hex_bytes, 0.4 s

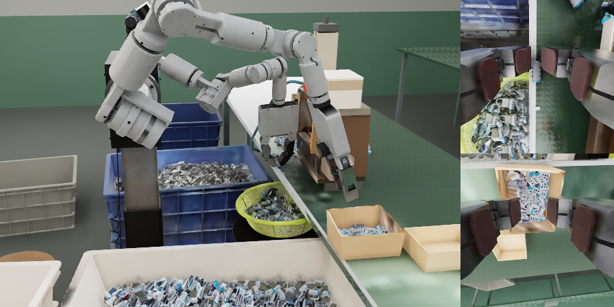R 332 594 1310, 33 93 13, -14 -8 99, 51. L 194 762 1958, 2 97 26, 99 -6 16, 18. Camera 769, 0 34 94, 100 0 0

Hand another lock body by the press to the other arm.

8008008008008008007B97F380280A800800800D59
